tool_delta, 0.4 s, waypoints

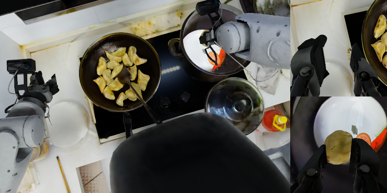R 229 758 367, -13 90 42, 95 0 30, 31. L -323 701 193, -7 67 74, 100 0 9, 29. Camera 995, 0 98 18, 100 0 0

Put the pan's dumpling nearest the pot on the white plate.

R452504589501498501497 L500500500500500500501
